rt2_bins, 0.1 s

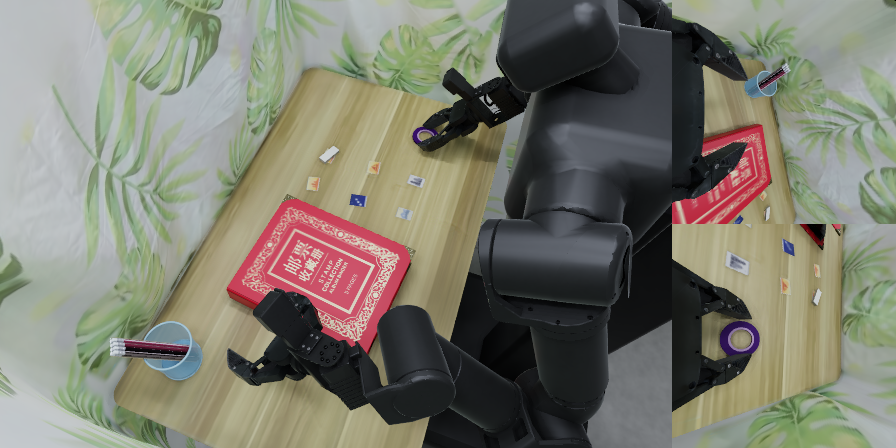R 238 -351 11, 64 6 -77, 9 -100 -1, 67. L 372 336 207, 79 -20 -58, -25 -97 -1, 108. Camera 140 525 982, 19 -47 -86, -93 -37 0

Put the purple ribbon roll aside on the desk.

0 128 128 128 128 128 128 178 128 128 128 128 128 128 0
